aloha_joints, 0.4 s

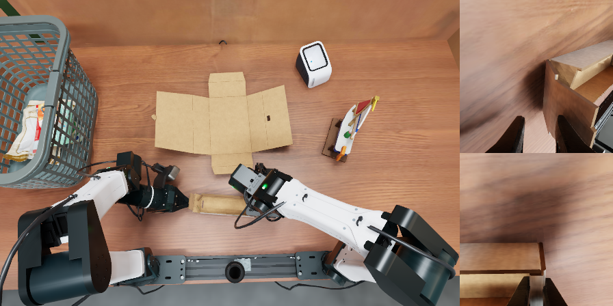R joints 50 92 48 -51 2 56, 156 -70 27, 1 -4 -100, -9 -99 4, 9. L joints 10 92 33 -46 43 17, 171 155 33, -8 -72 -69, -3 -69 72, 21. Camera 60 30 793, 33 -1 -95, -3 -100 0
[0.176, 1.599, 0.572, -0.802, 0.748, 0.293, 0.22, 0.875, 1.601, 0.842, -0.889, 0.027, 0.986, 0.09]

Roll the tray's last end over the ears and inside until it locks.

[0.071, 1.554, 0.546, -0.716, 0.804, 0.174, 0.23, 0.873, 1.598, 0.829, -0.878, 0.024, 0.976, 0.05]
